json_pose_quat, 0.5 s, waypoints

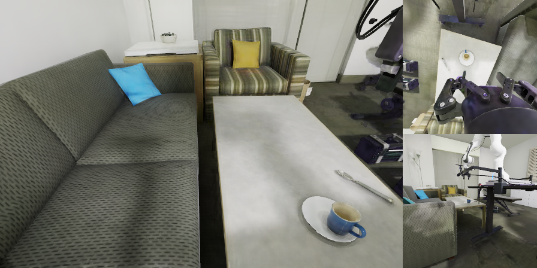R 492 116 407, -2 4 -100, -2 100 4, 88. Camera 274 478 519, 82 -15 -55, -20 -98 -2
{"arm": {"position": [0.492, 0.116, 0.407], "rotation": [0.010, 0.011, -1.000, -0.021], "gripper": 0.088}}

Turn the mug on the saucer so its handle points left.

{"arm": {"position": [0.492, 0.066, 0.168], "rotation": [0.001, -0.041, -0.999, 0.000]}}
